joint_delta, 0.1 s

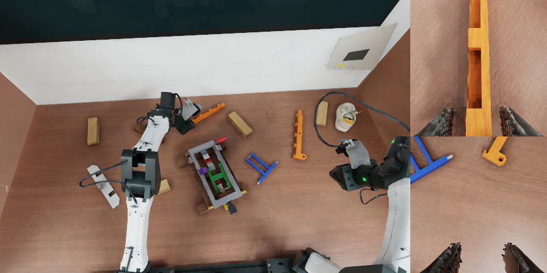R joints -38 77 72 -68 -19 -46, 255 -378 221, 41 8 -91, 18 -98 0, 32. L joints -10 153 128 -37 27 39, 590 75 30, 35 -52 -78, -83 -56 0, 37. Camera 57 43 865, 48 -3 -88, -7 -100 -1

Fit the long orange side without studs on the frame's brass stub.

R500500500500500500501 L500500500500500500501
